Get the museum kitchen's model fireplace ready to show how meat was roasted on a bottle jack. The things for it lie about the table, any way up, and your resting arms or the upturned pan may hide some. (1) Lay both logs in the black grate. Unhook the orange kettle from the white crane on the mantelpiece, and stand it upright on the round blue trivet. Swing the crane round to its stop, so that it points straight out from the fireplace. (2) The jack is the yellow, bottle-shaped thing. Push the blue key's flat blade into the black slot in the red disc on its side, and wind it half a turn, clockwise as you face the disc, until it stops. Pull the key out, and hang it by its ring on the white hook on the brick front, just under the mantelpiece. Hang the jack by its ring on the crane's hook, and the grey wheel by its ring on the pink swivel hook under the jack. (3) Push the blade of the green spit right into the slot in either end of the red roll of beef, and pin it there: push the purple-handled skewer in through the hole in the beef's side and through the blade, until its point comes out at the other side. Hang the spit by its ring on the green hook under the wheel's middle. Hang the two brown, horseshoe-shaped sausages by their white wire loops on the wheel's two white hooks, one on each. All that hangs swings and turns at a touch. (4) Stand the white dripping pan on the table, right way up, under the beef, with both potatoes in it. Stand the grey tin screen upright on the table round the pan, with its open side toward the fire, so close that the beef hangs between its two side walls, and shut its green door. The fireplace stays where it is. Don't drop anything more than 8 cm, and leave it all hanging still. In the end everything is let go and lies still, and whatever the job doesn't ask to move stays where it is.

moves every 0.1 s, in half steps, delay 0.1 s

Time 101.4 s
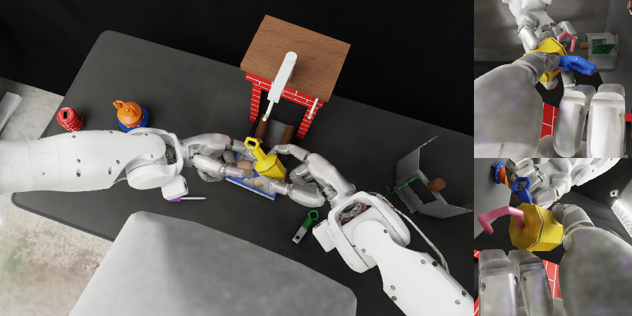C571 R515652295407532518469460414044e595619197 L506661296582504444540566563009e395603277

R500498500484512498490 L498500501515490500494
R501498502484512498490 L498498501515490500494
R501498502483512501490 L498500501515488500494
R500500500483514501490 L497500499513488501494
R500500500484514498490 L497500499513490501494
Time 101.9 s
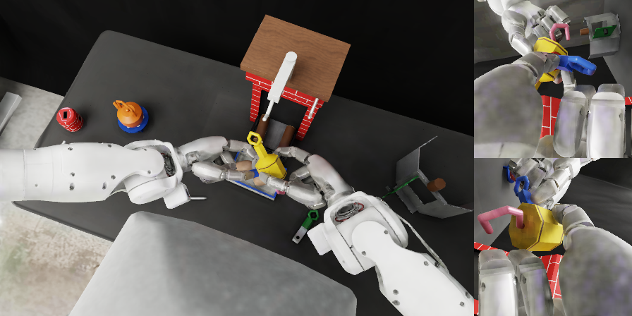C571 R515652296410536523460446426044e596618197 L506661296588511454533556576009e393603276

R501500502484512498490 L498500501515490500494
R501498502484512498490 L498500501515488500494
R498498501482512499490e505478522 L497500499515488500494
R498498501483512501490e507472525 L497500499515490500494
R501496502484512498490 L500498500513490501494
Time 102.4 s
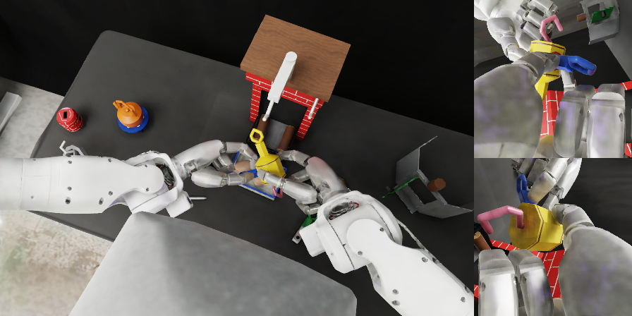C571 R515652296414542528450435443044e596615201 L506661296592517466523544587009e391604275

R501498502484514498490 L500500500514488503494
R502496504484512498490 L498498501516488502494
R501498502484512498490 L499500498515488500494
R501498502484512498490 L500500500515488500494
R501498502484512498490 L500498500515490500494
